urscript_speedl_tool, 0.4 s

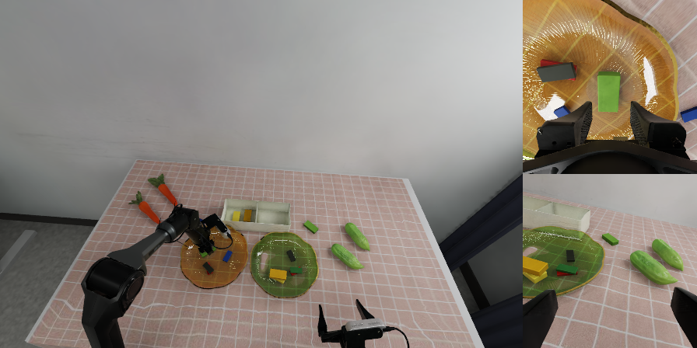R 245 770 204, -4 30 95, 98 -17 10, 100. L -181 849 432, 13 99 10, -62 0 79, 43. Camera 903, 2 73 68, 100 -3 0

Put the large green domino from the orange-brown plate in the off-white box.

speedl(in_tool([0.000, 0.000, 0.000, 0.00, 0.00, 0.00]), a=5) # right
rq_move(0) # right
speedl(in_tool([0.006, 0.001, 0.011, 0.01, 0.02, 0.03]), a=5) # left
rq_move(141) # left
